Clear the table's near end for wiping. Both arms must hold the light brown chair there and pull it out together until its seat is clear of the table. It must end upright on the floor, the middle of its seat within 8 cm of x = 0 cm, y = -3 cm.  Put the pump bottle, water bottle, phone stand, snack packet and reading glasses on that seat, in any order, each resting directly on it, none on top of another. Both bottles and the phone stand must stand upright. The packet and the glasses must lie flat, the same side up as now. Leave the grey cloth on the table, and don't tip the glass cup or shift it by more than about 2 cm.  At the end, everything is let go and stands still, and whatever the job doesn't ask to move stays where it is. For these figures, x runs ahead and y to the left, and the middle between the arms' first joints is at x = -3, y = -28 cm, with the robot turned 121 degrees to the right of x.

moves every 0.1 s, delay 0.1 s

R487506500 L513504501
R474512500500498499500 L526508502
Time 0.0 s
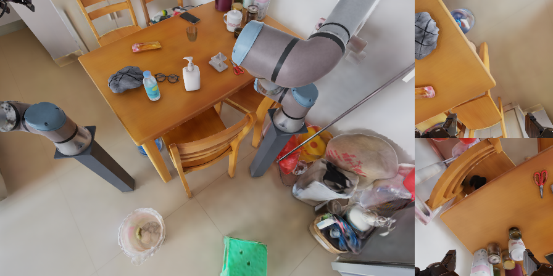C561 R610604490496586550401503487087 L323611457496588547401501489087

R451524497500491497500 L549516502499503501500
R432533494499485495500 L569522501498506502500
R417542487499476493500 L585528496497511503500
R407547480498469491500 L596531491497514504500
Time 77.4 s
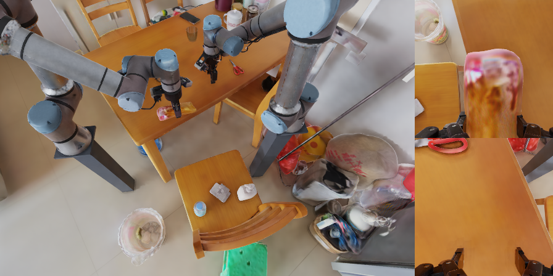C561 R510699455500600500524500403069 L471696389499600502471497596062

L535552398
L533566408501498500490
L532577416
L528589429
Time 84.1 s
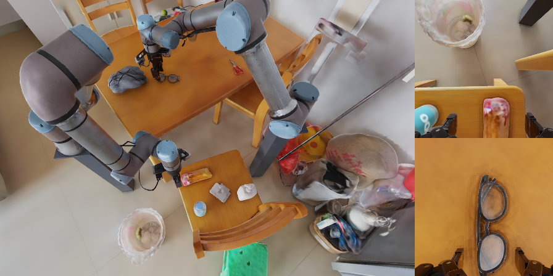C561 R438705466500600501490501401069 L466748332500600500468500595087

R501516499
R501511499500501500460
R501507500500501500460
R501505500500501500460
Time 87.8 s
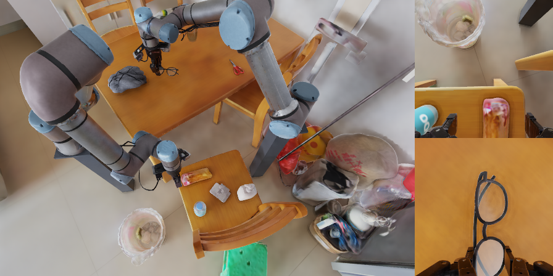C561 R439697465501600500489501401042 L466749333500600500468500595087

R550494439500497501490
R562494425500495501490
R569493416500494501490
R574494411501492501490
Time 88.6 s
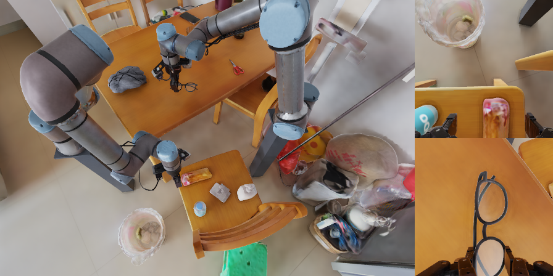C561 R470695429500600501499501400042 L466749333500600500468500595087

R578510407501489500490
R577521409501489501490
R576530411501488501490
R573542415501488501490
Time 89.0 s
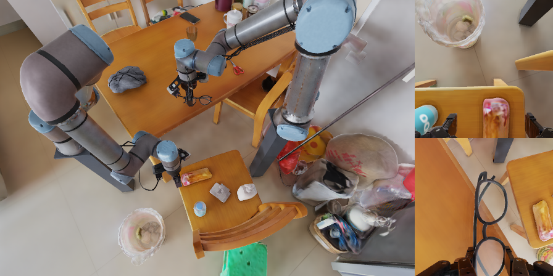C561 R489698407500600501508501400042 L466749333500600500468500595087

R571552419501488500490
R567563424502489500490
R564572428502489500490
R559580434501489500490
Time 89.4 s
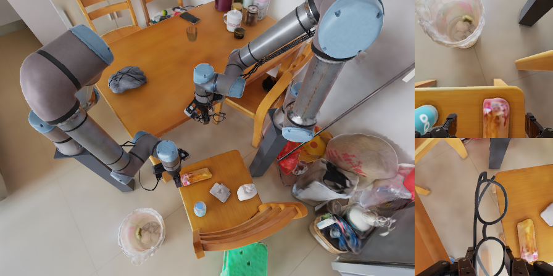C561 R505711388499600502518503402042 L466749333500600500468500595087

R557587438501490500490
R552593443501490500490
R549597447501491500490
R544602453501492500490
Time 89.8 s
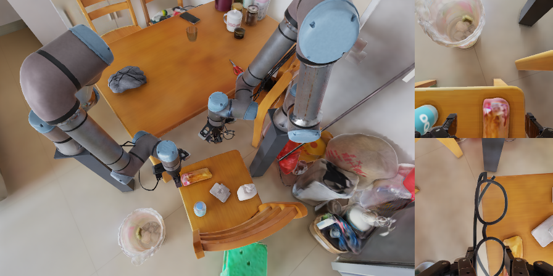C561 R518733373499600503526503404042 L466749333500600500468500595087

R540605458501493500490
R534608466500495500490
R528610473500497500490
R520602482
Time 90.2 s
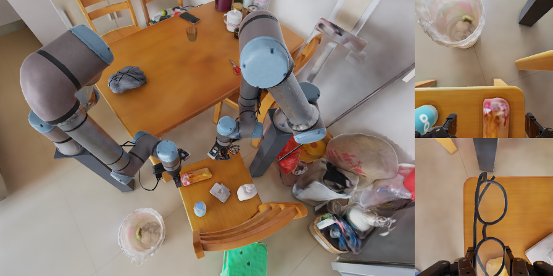C561 R527758364499600504532504405042 L466749333500600500468500595087

R514594488
R509579493
R506566496
R504551498
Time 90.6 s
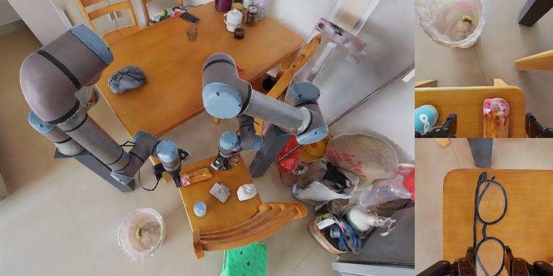C561 R530780361499600504532504405042 L466749333500600500468500595087

R502540499
R501527500
R500517500
R500510500500500501527
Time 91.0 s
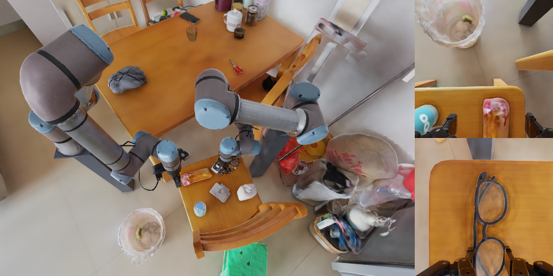C561 R530789361499600504532504405042 L466749333500600500468500595087

R500505500500500501527
R500502500500500501527
R500501500500500500527
R500500500500500500527
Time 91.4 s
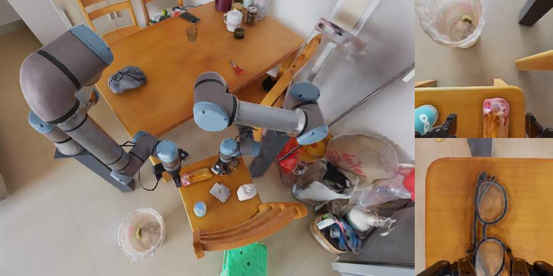C561 R530790361499600504532504405057 L466749333500600500468500595087

R500500500500500500511
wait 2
R500488499
R500476499
R500454499500500500519
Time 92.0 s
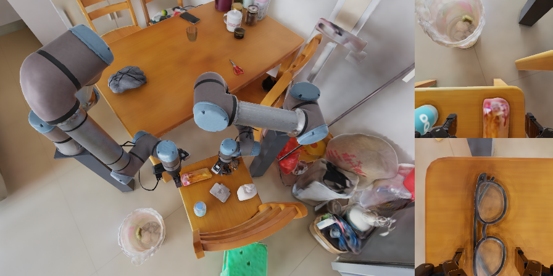C561 R530789361499600504532504405068 L466749333500600500468500595087

R500437499500500500519
R500421499500500500519
R501410500500500500519
R501404500500500500510
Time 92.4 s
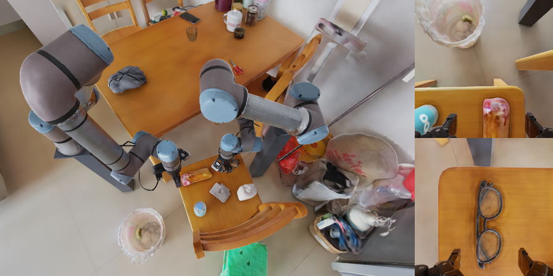C561 R530774361499600504532504405088 L466749333500600500468500595087

R502400500
R502402500
R503405500
R503419500
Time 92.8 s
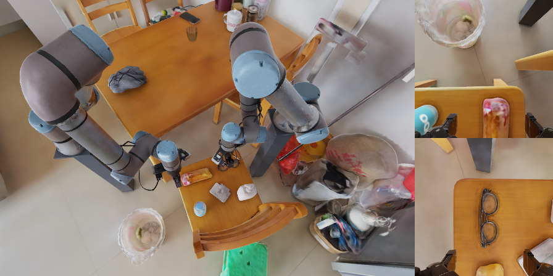C561 R530750361499600504532504405087 L466749333500600500468500595087

R503432500
R503454500
R502471500
R502484500
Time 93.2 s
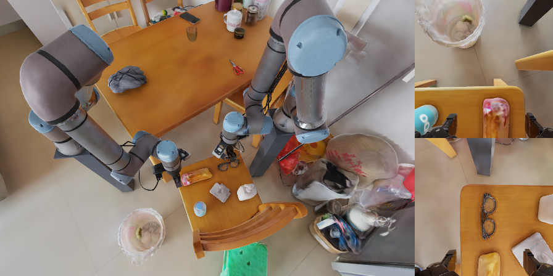C561 R530735361499600504532504405087 L466749333500600500468500595087

R501492500
R501496500
R500498500
hold
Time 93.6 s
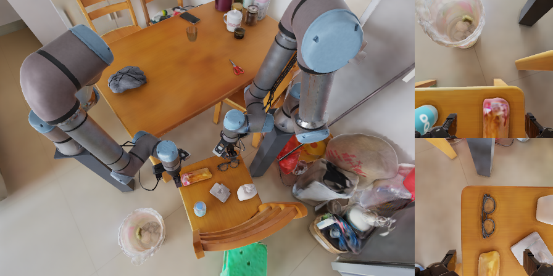C561 R530734361499600504532504405087 L466749333500600500468500595087

hold
hold
hold
hold
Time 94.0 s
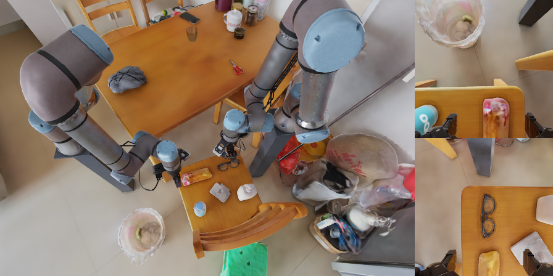C561 R530733361499600504532504405087 L466749333500600500468500595087

hold
hold
hold
hold
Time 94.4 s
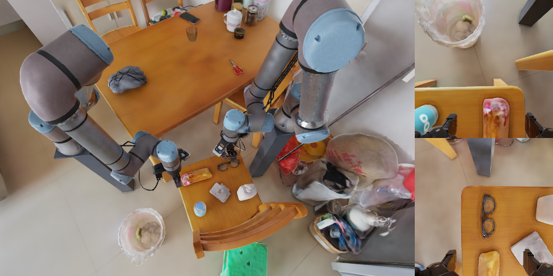C561 R530733361499600504532504405087 L466749333500600500468500595087

hold
hold
hold
hold
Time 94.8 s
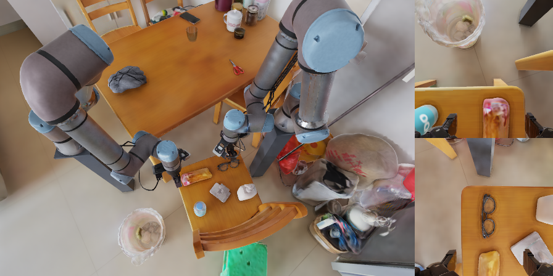C561 R530734361499600504532504405087 L466749333500600500468500595087

hold
hold
hold
hold
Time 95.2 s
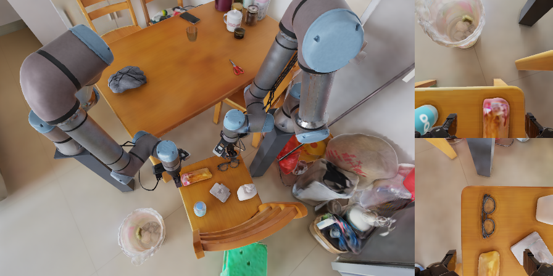C561 R530734361499600504532504405087 L466749333500600500468500595087

done
